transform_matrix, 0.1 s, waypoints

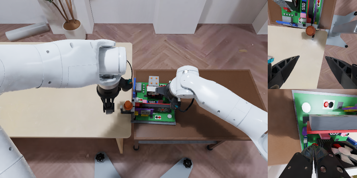R 512 -68 69, 32 11 -94, -2 99 11, 0. L 399 184 186, 1 11 -99, -99 -14 -2, 84. Camera 85 64 814, 51 3 -86, 5 -100 0
right matrix: -0.948 -0.018 0.318 0.512 0.018 0.994 0.111 -0.068 -0.318 0.111 -0.942 0.069; gripper: 0.000
left matrix: 0.142 -0.990 0.007 0.399 -0.984 -0.141 0.110 0.184 -0.108 -0.023 -0.994 0.186; gripper: 0.084

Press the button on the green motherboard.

right matrix: -0.948 -0.016 0.318 0.512 0.021 0.993 0.112 -0.068 -0.317 0.113 -0.942 0.064
left matrix: 0.144 -0.990 0.011 0.400 -0.984 -0.142 0.109 0.184 -0.106 -0.027 -0.994 0.186; gripper: 0.085
